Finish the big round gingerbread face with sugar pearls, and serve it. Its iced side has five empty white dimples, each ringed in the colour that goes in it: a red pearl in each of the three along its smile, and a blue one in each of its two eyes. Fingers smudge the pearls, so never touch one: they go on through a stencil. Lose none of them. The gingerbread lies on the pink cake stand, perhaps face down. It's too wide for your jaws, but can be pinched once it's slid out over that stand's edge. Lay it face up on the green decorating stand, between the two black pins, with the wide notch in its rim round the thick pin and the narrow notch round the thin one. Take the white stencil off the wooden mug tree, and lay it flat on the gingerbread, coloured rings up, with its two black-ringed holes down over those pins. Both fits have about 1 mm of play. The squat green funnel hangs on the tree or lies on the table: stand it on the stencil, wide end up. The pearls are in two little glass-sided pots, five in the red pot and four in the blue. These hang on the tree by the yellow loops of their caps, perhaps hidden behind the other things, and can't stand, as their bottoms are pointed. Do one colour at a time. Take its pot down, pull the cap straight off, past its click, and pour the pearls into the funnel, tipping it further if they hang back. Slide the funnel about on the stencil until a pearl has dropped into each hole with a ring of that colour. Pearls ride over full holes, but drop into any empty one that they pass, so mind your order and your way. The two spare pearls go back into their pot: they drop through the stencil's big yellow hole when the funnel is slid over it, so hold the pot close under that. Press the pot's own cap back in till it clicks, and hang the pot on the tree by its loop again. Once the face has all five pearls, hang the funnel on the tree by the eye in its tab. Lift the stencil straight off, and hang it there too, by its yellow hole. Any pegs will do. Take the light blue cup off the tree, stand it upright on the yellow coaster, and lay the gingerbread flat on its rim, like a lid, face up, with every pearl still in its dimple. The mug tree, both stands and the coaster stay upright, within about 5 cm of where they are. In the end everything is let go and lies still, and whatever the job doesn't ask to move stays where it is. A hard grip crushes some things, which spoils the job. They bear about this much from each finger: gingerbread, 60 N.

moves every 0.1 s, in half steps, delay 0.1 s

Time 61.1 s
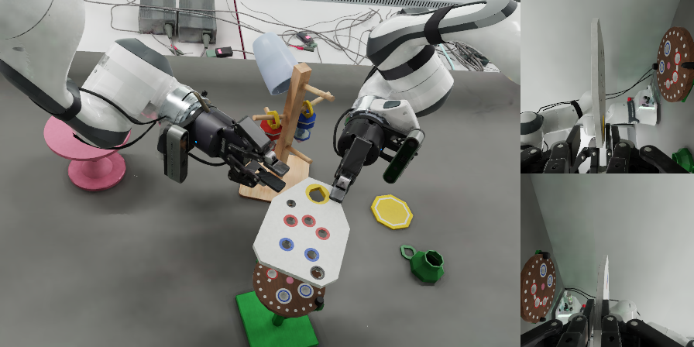C549 R548628351457502410503400497008e632551342 L528628359579500439500600499034e430547324

R510498487497508490491
R510498485497508492491
R510500487499506494491
R509504489
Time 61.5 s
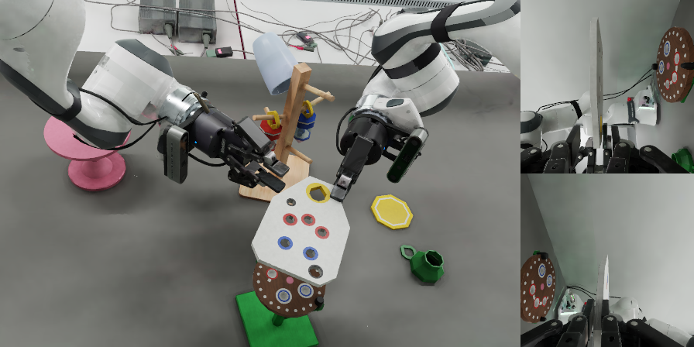C549 R548627350455503411500400497008e634549340 L528628359579500439500600499034e430548324

R507506493
R502506498
R500506502
R497504504
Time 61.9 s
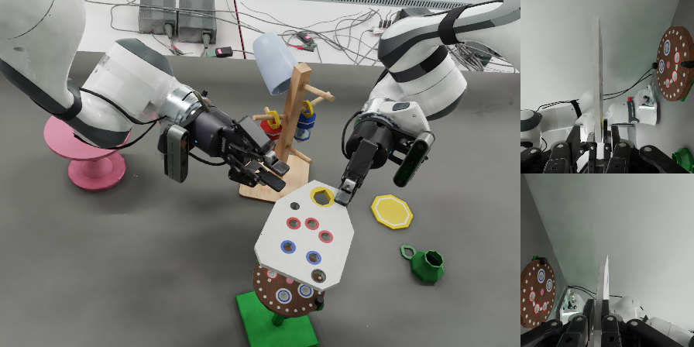C549 R549627349453503412498400497008e635547339 L528628360579500439500600499034e430548324

R496504503
R496504503
R496502503
R497502504
R497504504
R497504504
R497504504
R498504502
R498504502
hold
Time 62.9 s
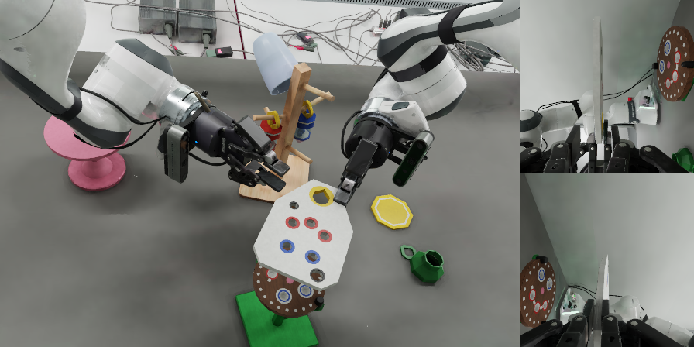C549 R549627349453503412498400497009e635547339 L528628359579499439500600499034e430548324

hold
hold
hold
R502496498
